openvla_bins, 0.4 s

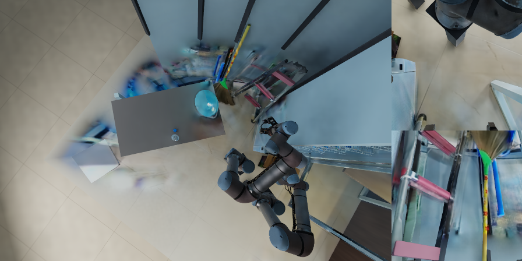R 648 84 1228, -6 -85 53, -100 6 -2, 87. L 505 18 1128, 1 10 99, -98 -20 3, 50. Camera 1488, 0 -10 -99

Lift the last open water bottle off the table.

64 109 145 138 119 66 255 128 128 128 128 128 128 148
